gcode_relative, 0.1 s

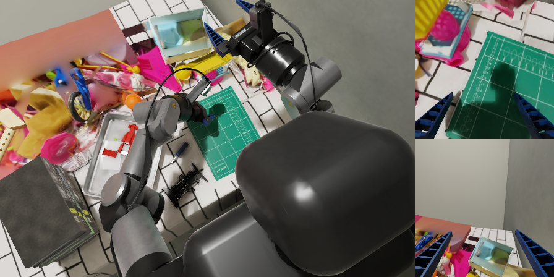R 502 -176 409, 97 21 -9, 21 -98 0, 101. L 452 -79 34, 14 -58 -80, -95 -31 6, 98. Camera 97 95 1004, 24 -13 -96, -49 -87 0

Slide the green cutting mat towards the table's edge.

T2 G91 G1 X0.8 Y-1.2 Z-2.1
